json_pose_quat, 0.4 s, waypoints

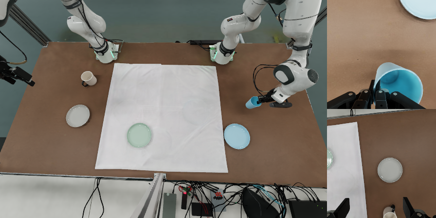R 570 -591 532, 11 -2 -99, -9 -100 1, 89. L 462 710 117, 0 -13 -99, 2 -99 13, 6. Camera 861 54 1068, -33 -3 -94, -3 100 -2
{"right": {"position": [0.570, -0.591, 0.532], "rotation": [0.008, 0.997, -0.046, 0.054], "gripper": 0.089}, "left": {"position": [0.462, 0.710, 0.117], "rotation": [0.067, 0.998, 0.010, -0.001], "gripper": 0.006}}

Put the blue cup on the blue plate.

{"left": {"position": [0.606, 0.644, 0.117], "gripper": 0.000}}
